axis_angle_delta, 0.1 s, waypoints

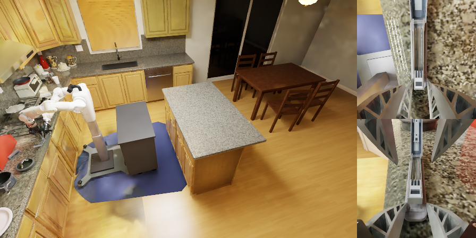R 451 257 8, 13 86 -50, 99 -14 0, 27. L 454 281 71, 0 0 -100, 99 -15 0, 33. Camera -608 2021 1444, -22 -74 -64, -96 28 0

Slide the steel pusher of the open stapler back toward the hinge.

right position: -0.1 -0.1 -0.2; rotation: 0.03 0.94 0.33 0.4; gripper: 0.0
left position: 0.1 -0.2 -0.5; rotation: -0.41 0.47 0.78 0.5; gripper: 1.5
